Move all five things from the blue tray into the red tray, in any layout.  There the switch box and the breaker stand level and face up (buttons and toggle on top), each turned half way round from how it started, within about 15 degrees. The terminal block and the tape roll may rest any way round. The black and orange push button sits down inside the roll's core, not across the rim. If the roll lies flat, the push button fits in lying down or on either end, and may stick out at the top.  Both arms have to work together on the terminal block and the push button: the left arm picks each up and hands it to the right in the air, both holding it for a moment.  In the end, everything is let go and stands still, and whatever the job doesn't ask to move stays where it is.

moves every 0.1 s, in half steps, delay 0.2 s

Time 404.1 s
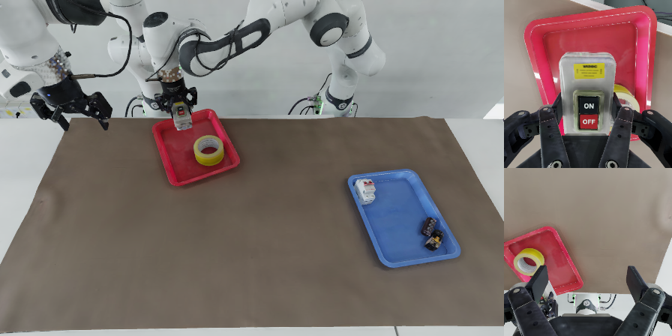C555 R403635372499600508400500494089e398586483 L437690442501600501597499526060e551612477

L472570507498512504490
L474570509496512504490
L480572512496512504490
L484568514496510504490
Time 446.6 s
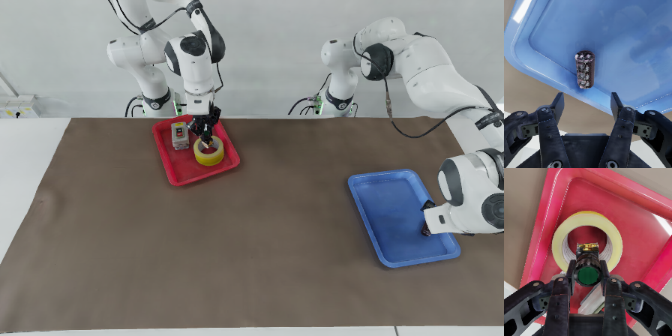C555 R462699426500600499431499428030e403583518 L647705350527588538422497563063e610625440

R504502500 L498500492
R502502500
R502502500 L502496504
R502502500 L502494506
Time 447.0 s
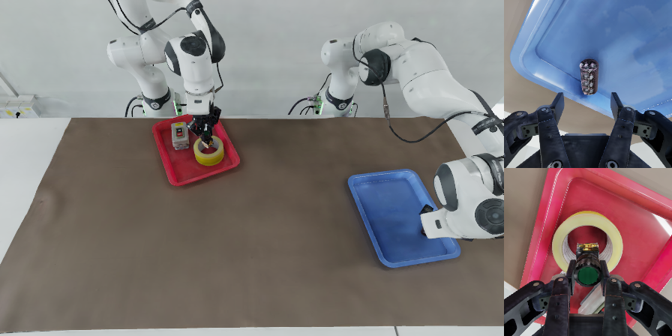C555 R462699426500600499431499427030e403583518 L647706348529588537422499563063e610628439

R502502500 L502496506
R502502498 L502498506
L500498504
L500498504
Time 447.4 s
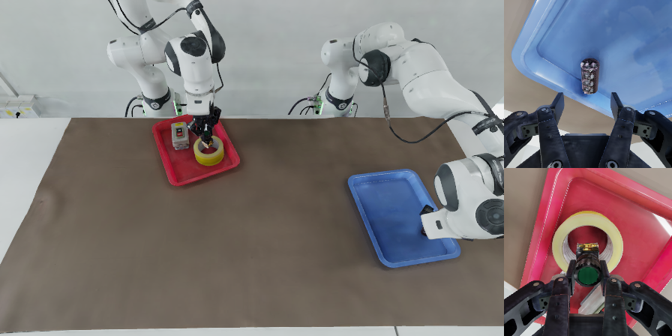C555 R462699426500600500431500427030e403583518 L647706348529588537422500562063e610628439

L498498504
L498498504
L498498504
L498498504
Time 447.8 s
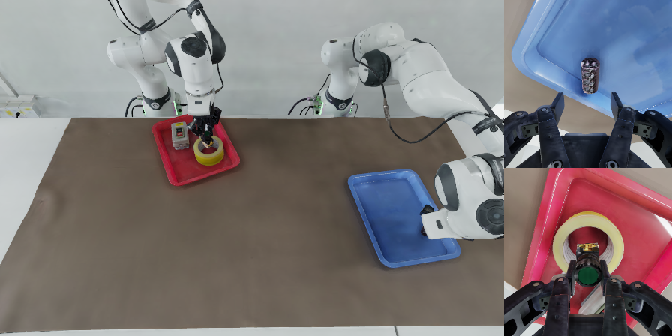C555 R463699426500600500431500427030e403583517 L647705348529588537422500562063e610628439

L498498504
L498498504
L498498504
L498500504
L498500504
L498502504
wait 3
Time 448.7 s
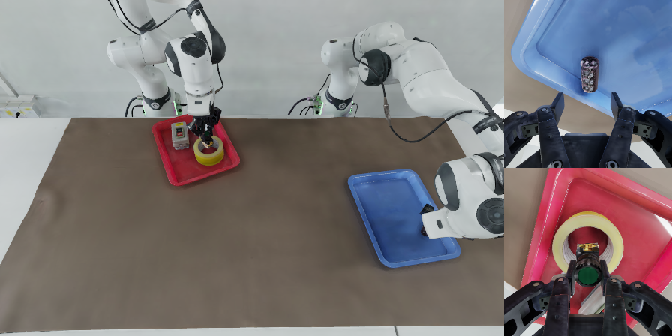C555 R462699426500600500431500428030e403583517 L647705348529588538422499562063e610628439

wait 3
R502506502
R502512502 L498502496
R502516502
R502522502
R502526502
R502528500
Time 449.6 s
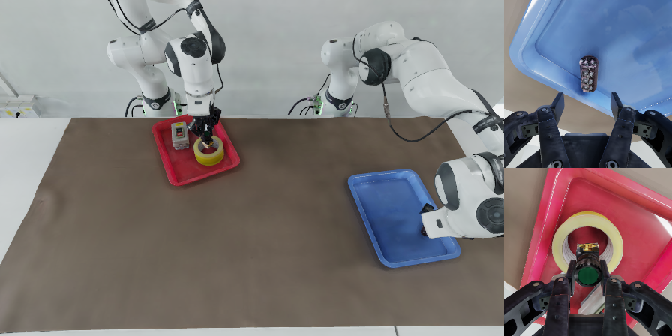C555 R462699426500600500431500427030e403583517 L647705349529588538422499562063e610628439

R502530500
R502530500
R502528502
R504528502
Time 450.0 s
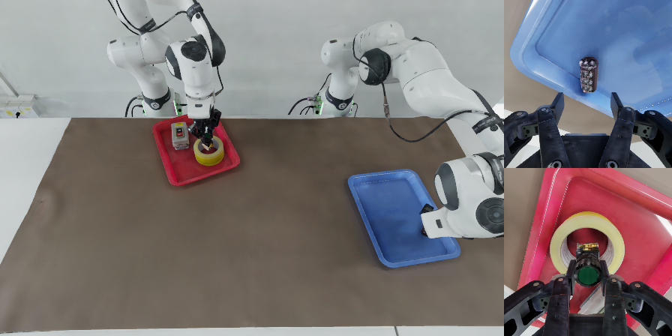C555 R462702426500600501432500427030e404583515 L647705348529588537422499562063e610628439

R504530502
R504528502
R504530502
R504530504
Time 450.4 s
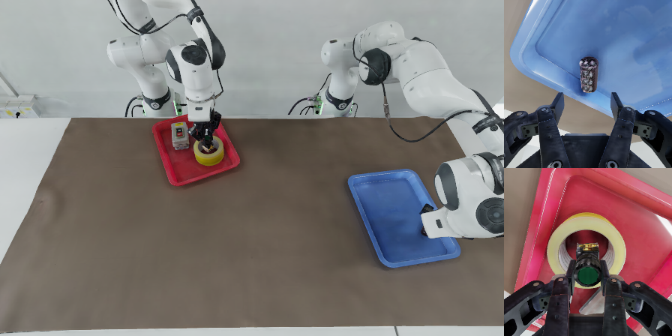C555 R462705425500600501432500427030e404583513 L647705348529588537422499562063e610628439

R504528504
R504528504
R504528504
R504528502
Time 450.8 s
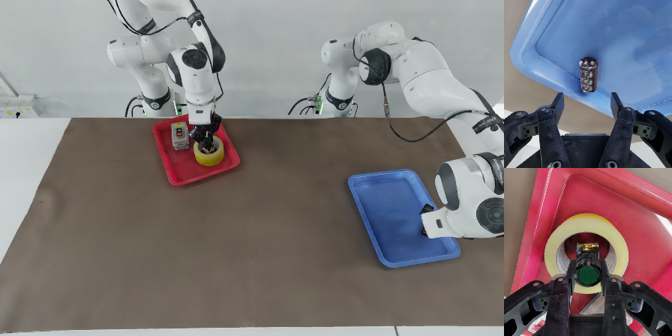C555 R462708425500600501432501427030e405583511 L647705348529588537422499562063e610628439

R504528502
R502528502
R502528504
R502528504
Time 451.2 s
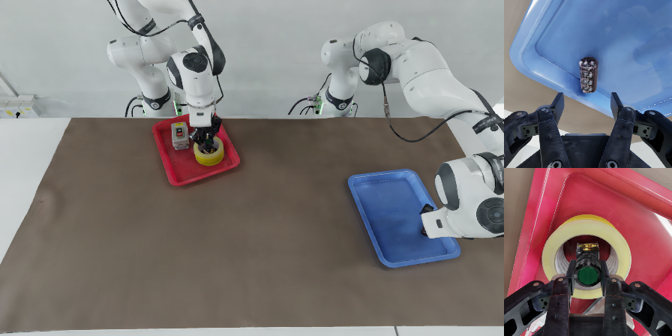C555 R462710425500600501433501426030e405583509 L647705348529588537422499562063e610628439

R502528504
R502528502
R502528502
R502528502
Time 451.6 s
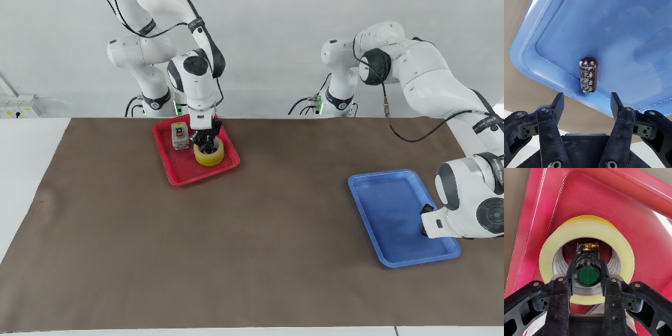C555 R462713426500600501433501426030e406583508 L647705348529588537422499562063e610628439

R500500500500500500490
hold
hold
hold
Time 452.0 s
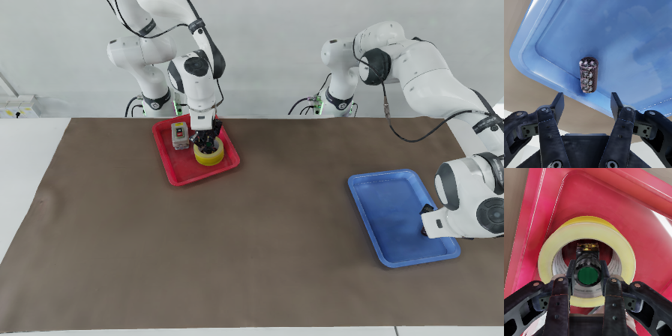C555 R462713426500600501433500426030e406583507 L647705348529588537422499562063e610628439

R500500500500500500515 L500508498
R500500500500500500515 L502516498
R500500500500500500515 L502536496
R500500500500502500510 L502552496
R498486502 L502568496
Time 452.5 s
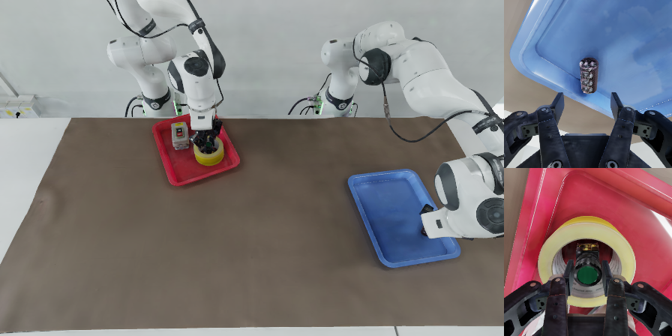C555 R462713426500600501433500425045e406583507 L647706348529588537422499562063e610628439

R498470504 L502574498
R496436506 L500564500
R496404508 L500552500
R496368506498500498500 L500530502
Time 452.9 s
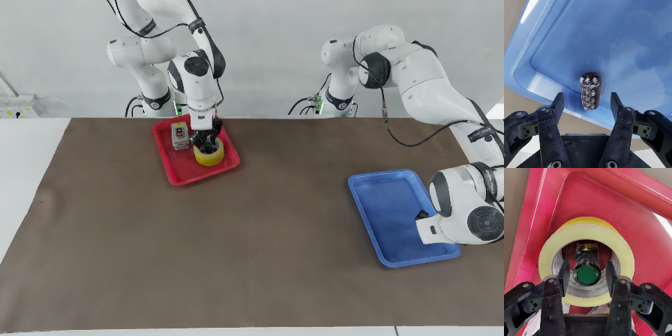C555 R463711425499600501433500426045e405583509 L647716348529588537422499562063e610631438

R496346506 L500514504
R508348496496496490500 L500504504
R518360486496492486500 L500500506
R541398465496482478500 L500498506
